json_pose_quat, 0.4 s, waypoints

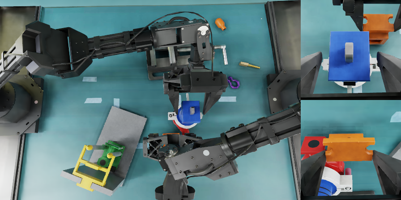R -121 -45 63, 24 0 -97, 0 100 0, 56. L -46 -98 129, -71 1 -70, 0 100 1, 69. Camera -142 2 673, 23 2 -97, -1 -100 -2
{"right": {"position": [-0.121, -0.045, 0.063], "rotation": [0.123, 0.001, 0.992, -0.001], "gripper": 0.056}, "left": {"position": [-0.046, -0.098, 0.129], "rotation": [0.384, 0.000, -0.923, -0.004], "gripper": 0.069}}

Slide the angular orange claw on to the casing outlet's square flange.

{"right": {"position": [-0.121, -0.046, 0.063], "rotation": [0.123, 0.002, 0.992, -0.002], "gripper": 0.045}, "left": {"position": [-0.047, -0.097, 0.128], "rotation": [0.385, 0.000, -0.923, 0.000]}}
